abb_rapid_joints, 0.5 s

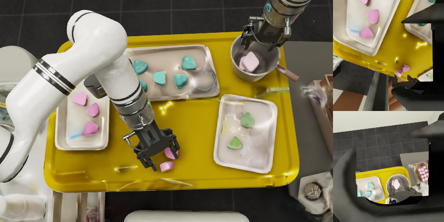R joints 82 92 -117 -29 -109 -87 208, 478 -160 104, 10 1 -99, -8 -100 -2, 44. L joints -62 -105 110 57 100 103 -253, 239 50 49, -43 -25 -87, 50 -87 0, 46. Camera 164 4 700, 27 6 -96, 0 -100 -6
T_ROB_R: MoveAbsJ [82.0,91.9,-117.5,-29.0,-109.3,-86.8,207.6], vmax, fine, tool0;
T_ROB_R: g_MoveTo 44.3;
T_ROB_L: MoveAbsJ [-62.3,-104.9,110.0,56.6,100.1,103.2,-252.8], vmax, fine, tool0;
T_ROB_L: g_MoveTo 46.0;

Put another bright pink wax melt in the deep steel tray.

T_ROB_R: g_MoveTo 44.1;
T_ROB_L: MoveAbsJ [-64.2,-106.6,117.5,80.4,112.1,101.3,-273.3], vmax, fine, tool0;
T_ROB_L: g_MoveTo 46.1;
